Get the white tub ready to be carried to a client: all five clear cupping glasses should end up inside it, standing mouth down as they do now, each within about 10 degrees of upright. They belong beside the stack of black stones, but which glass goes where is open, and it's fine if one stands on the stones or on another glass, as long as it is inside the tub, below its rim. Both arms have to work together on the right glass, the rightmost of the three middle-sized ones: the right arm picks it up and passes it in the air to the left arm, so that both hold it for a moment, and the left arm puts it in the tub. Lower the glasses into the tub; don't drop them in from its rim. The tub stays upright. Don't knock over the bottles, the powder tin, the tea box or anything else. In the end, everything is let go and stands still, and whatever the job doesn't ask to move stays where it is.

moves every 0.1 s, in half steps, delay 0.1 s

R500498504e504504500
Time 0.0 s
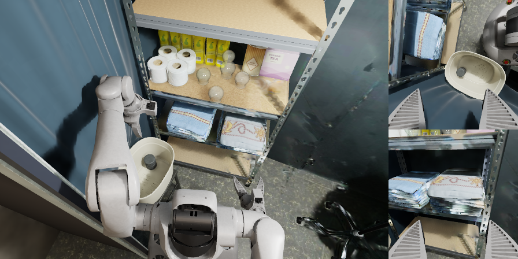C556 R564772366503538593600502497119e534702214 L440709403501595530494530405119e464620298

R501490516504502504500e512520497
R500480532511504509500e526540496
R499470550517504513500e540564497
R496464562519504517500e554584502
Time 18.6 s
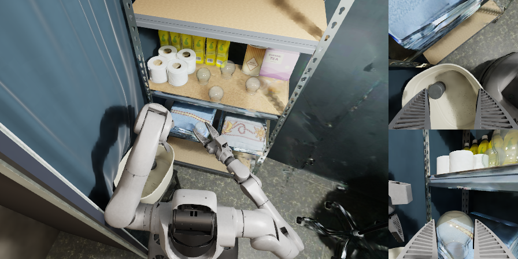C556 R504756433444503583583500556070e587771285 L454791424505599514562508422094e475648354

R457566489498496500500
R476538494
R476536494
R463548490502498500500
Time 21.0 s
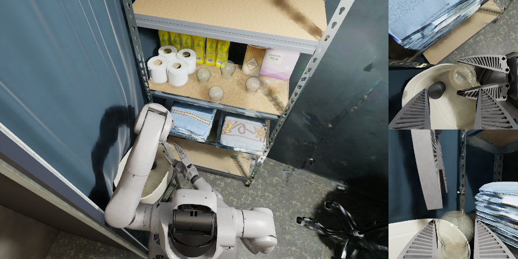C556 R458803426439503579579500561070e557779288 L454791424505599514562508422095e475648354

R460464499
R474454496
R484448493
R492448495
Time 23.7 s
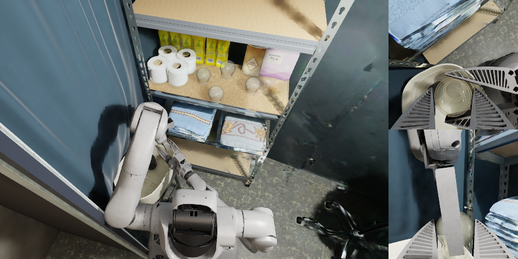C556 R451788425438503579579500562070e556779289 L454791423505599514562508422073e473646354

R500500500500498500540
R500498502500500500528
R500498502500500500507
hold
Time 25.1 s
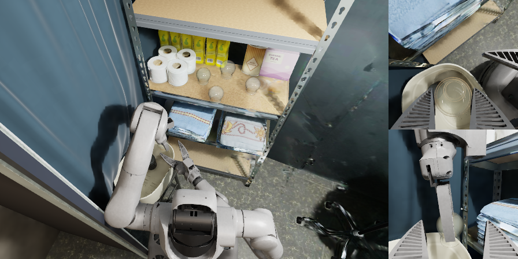C556 R463782414438502579579500562112e568776278 L454791423505599514562508422073e473646354

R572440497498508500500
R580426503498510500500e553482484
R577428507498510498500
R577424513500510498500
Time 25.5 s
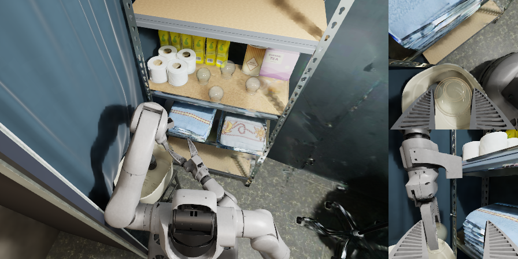C556 R477770415444502583583501556112e575774275 L454791423505599514562508422073e473646354

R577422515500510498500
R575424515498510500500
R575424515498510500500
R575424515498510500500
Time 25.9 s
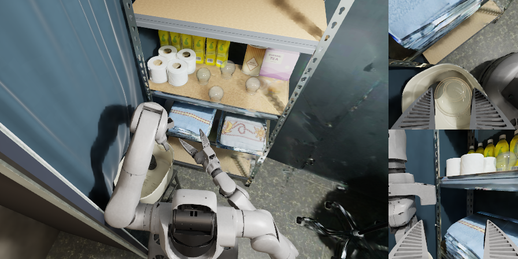C556 R493753420450502587587501550112e581772276 L454791423505599514562508422073e473646354

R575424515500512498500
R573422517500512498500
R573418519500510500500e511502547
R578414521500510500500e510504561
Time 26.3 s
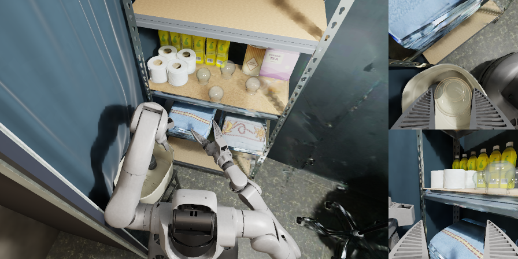C556 R509737424457503590590501543112e583772281 L454791423505599514562508422073e473646354

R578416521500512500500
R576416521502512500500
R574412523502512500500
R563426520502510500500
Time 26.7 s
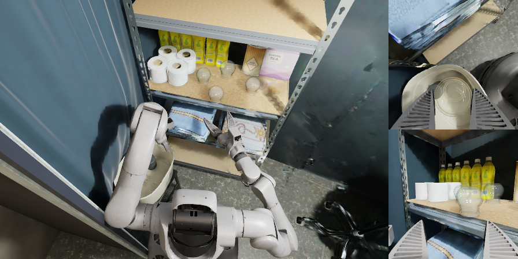C556 R525721428464504593593501536112e583773295 L454791423505599514562508422073e473646354

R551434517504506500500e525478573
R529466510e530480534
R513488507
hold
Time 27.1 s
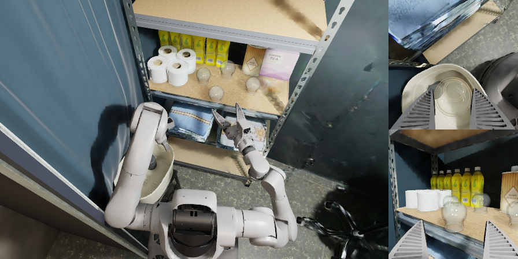C556 R533712430468503595595500532112e585771308 L454791423505599514562508422073e473646354

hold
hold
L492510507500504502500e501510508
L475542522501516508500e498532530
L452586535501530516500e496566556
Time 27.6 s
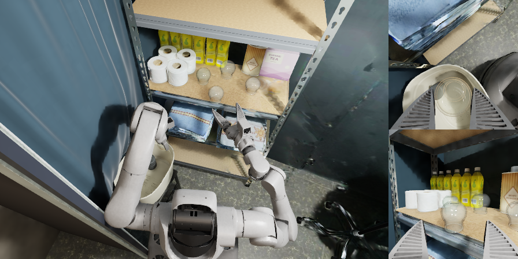C556 R533711430468503595595501532112e585770308 L453792425504599515559509420073e472649356

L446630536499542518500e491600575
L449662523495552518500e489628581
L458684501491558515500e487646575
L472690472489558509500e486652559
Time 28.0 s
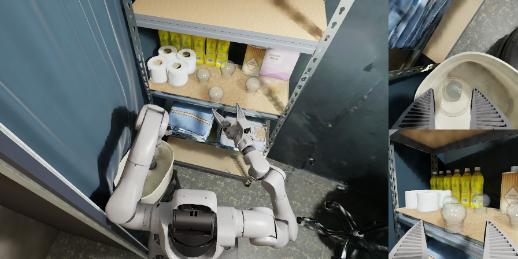C556 R533711430468503595595501532112e585770308 L443815434496599516529516406073e471667368

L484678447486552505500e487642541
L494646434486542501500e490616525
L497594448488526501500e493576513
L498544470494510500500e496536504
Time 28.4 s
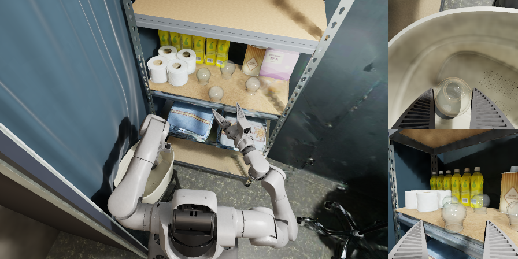C556 R533711430468503595595501532112e585770308 L440845427497599510495510401073e469690376

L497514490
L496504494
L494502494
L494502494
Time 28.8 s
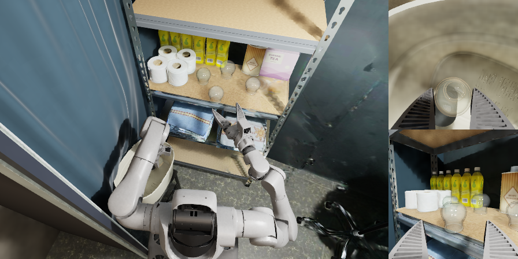C556 R533711430468503595595501532112e585770308 L440848425498600509493509401073e468693376

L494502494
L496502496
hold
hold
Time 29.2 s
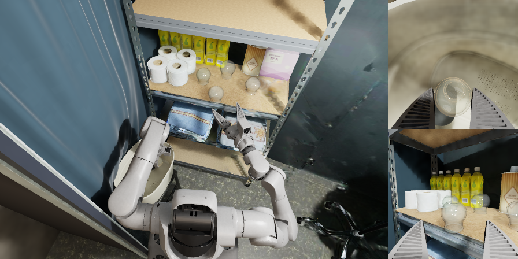C556 R533711430468503595595501532112e585770308 L439848424497600509493508401073e468694377

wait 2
R497500510 L502512500500500498500
R491502523 L504522500500500496500
R492500529 L504528498500500494500
R492498529e515488521 L502528500
R492498527e515486521 L502528500500500494500
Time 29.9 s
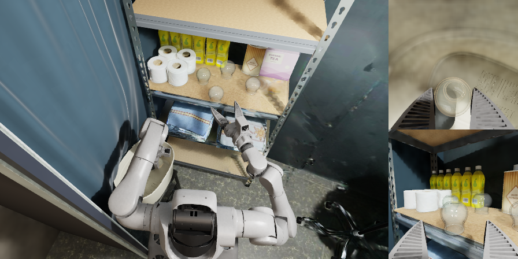C556 R532712435468503595595501532112e585770310 L440852424500600508493508401073e466697377

R492498527 L504528500
R492498529 L502528500500498494500
R494498528 L504528500
R494498528 L502528498500500496500
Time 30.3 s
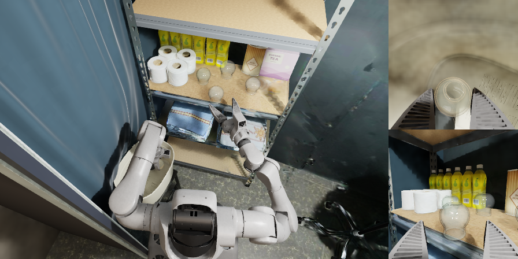C556 R530713440468503595595501532112e586768314 L441858424503600508493508401073e464702378

R492498527 L504528498500500494500
R490498527 L502528500
R490498525 L502526500500500496500
R491498523 L502522498
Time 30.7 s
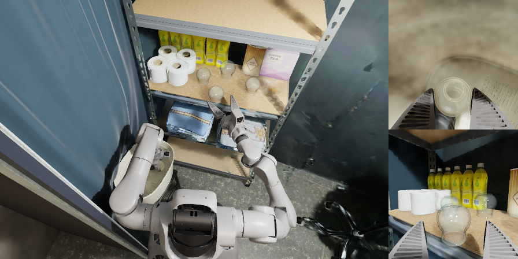C556 R528713446468503595595500532112e586768318 L442863424506599508493508401073e461707379

R493496518 L502520498498500496500
R493498516 L502518498
R493498515 L500516498500500496500
R493498515 L500514498
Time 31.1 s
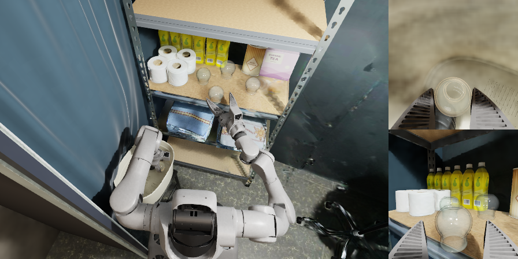C556 R527713449468503595595500532112e585767320 L442866424509599507493508401073e459711378

R495498512 L500514500
R495498510 L502512500500498498500
R495498510 L500510500
R495498508 L502508500e504518496
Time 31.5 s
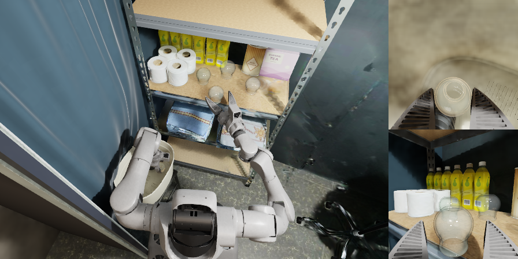C556 R526713452468503595595500532112e585767322 L442869424510599507493508401073e458714378

R495498508 L504508500500500498500e504518494
R494500506 L508510497
R496498506 L506508498
R496498506 L502506498500498498500
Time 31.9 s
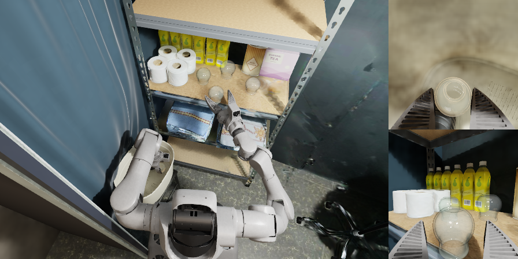C556 R526713454468503595595500532112e584766323 L442870424511599507493508401073e458716378

R496498504 L500506500
R494500504 L502506502
R494500504 L502504502
R496498504 L502504500500500498500
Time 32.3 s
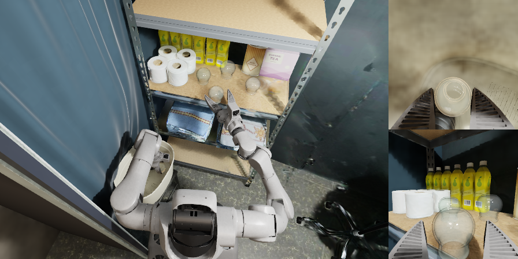C556 R525714455468503595595500532112e584766324 L442871424511599508493508401073e458717377

R496498504 L502506500
R496500504 L500506498
R496500504 L500504498
R496500504 L500504500500500498500
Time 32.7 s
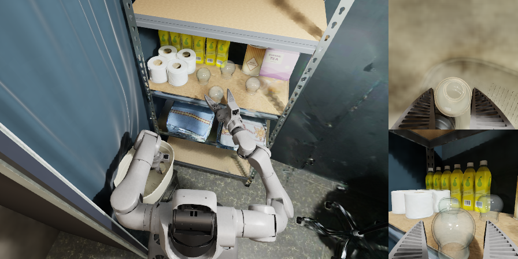C556 R525714456468503595595500532112e584766325 L443872424512599508493509401073e457718377

R496498504 L500504500
R496498504 L500506498
R494498502 L500504498
R496500500
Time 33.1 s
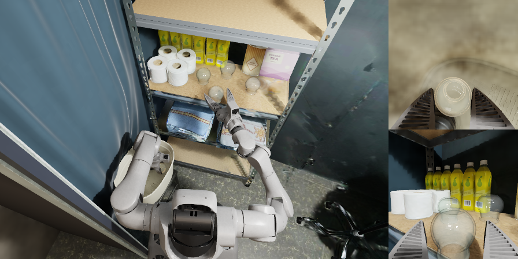C556 R525714457468503595595500532112e583766325 L443873424513599508493509401073e457719377

hold
hold
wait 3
R500500500498502500495 L500502500500498500533
R500500500498502500495 L500504500500498500533
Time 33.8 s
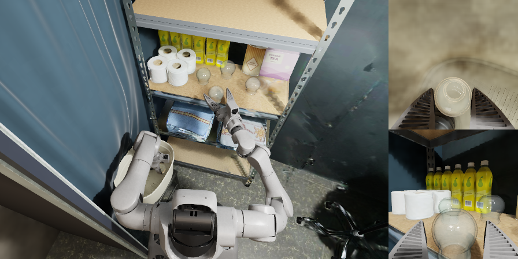C556 R525713457468503595595501532111e583766326 L443873424513599508493509401079e456719377

R496500498500498500492 L500502500498500500521
R496500498500498500492 L502498500
R502500502500502500492 L500486502500500502500
R504500502500502500492 L496476500502498504500
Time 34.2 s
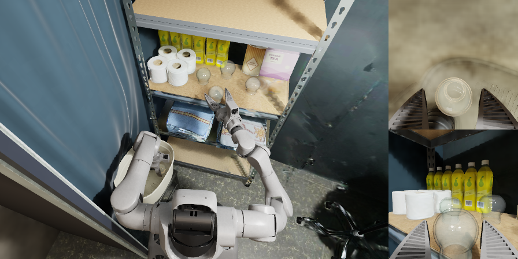C556 R524713457468503595595501532098e583766326 L443873423513599506493507401105e457719377

R498500500500500498492 L496468506502498506500
R498500500500500498492 L496466506503500508500
R500500500500500500492 L501472508
R500496500500500500492 L501472508502500504500
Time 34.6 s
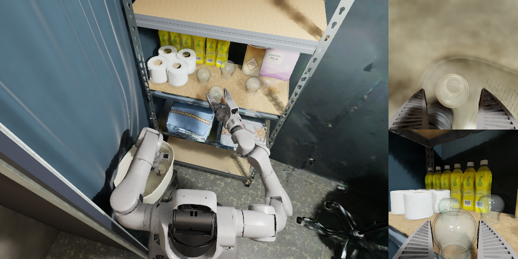C556 R524713457468503595595500532086e583766326 L441868423509599507493508401105e460713378

R500494500500500500492 L498472506500500506500
R500492500500500500495 L498472506
R500490500500500500495 L500476506500500504500
R502488500500500500506 L498478504502500504500
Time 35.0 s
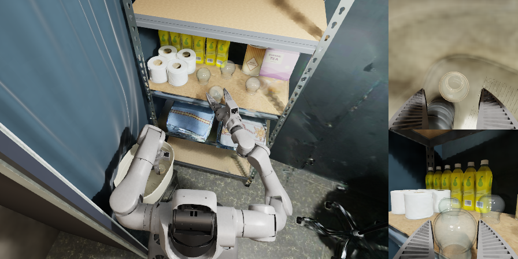C556 R524713457468504595595500532085e583765327 L441864423505600507493507401105e463709378

R502488500 L500480504502500504500
R504490500 L500484506
R502484500 L500478506500498504500
R502478500 L498472504500498506500
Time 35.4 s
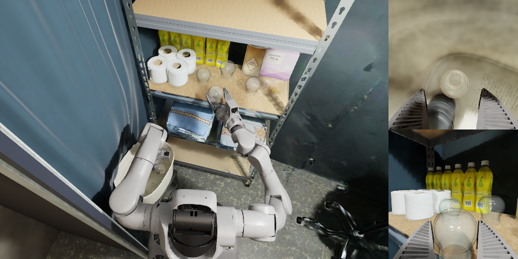C556 R524712457468504595595500532085e582765328 L440860424503600507493508401105e465705377

R502472500 L498466504503500508500
R504472500 L496466504503500508500e510460499
R504476502 L498472506e502466500
R502484502 L493482511
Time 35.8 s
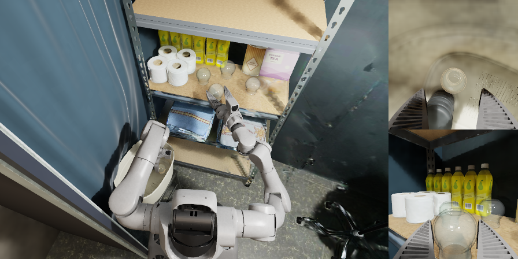C556 R524709457468504595595500532085e581764331 L440855423498600508493507401105e467700377

R504492502 L496492506
R504496500 L498498504
R504496500 L498498504
L498498504
L498498504
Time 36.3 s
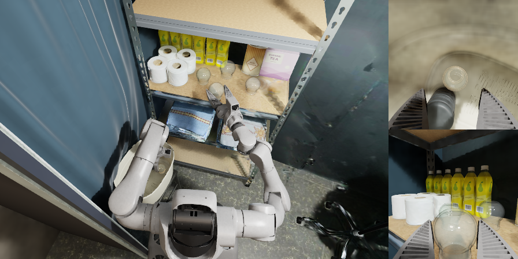C556 R524708457468504595595500532085e581763332 L440854424498600508493508401105e467698377

hold
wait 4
L496488506500498502500e504492498
L487458523502488506500e508468495
L476416538507476510500e513434491
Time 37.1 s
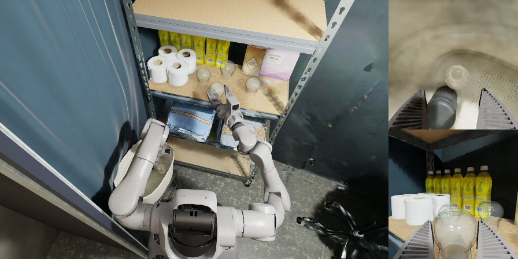C556 R524707457468504595595500532085e581763332 L439852425497600509495509401105e468696377

L469378544509466513500e519404483
L466346534509458513500e522384470
L469328514507450512500e523374456
L477322487505448510500e524372444
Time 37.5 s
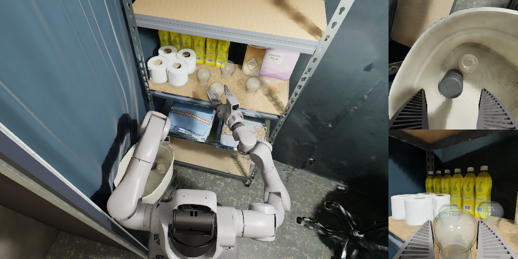C556 R524707457468504595595500532085e581763332 L433828431486598511519514403105e471679372

L489330463502448506500e524380434
L500346444500452502500e521394428
L510372437500458500500e518412433
L514404445500468498500e512434443
